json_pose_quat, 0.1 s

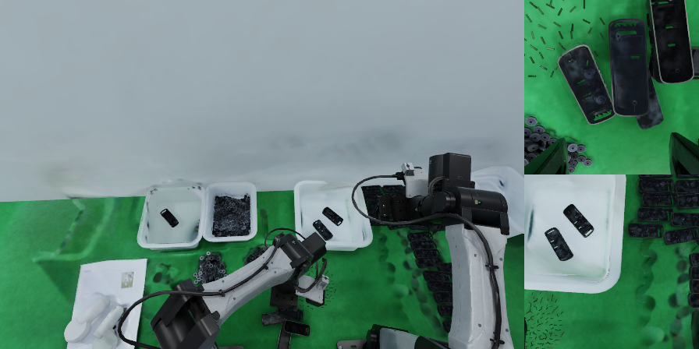R 274 -273 306, 49 1 -87, -1 -100 -1, 98. L 136 12 106, -11 0 -99, -97 23 11, 60. Camera -55 77 884, 62 -2 -78, -4 -100 -1
{"right": {"position": [0.274, -0.273, 0.306], "rotation": [0.005, -0.967, 0.006, -0.254], "gripper": 0.098}, "left": {"position": [0.136, 0.012, 0.106], "rotation": [0.043, 0.620, -0.782, -0.034], "gripper": 0.060}}

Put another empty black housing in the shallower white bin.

{"right": {"position": [0.274, -0.273, 0.307]}, "left": {"position": [0.122, 0.022, 0.060], "rotation": [0.048, 0.630, -0.773, -0.056], "gripper": 0.061}}
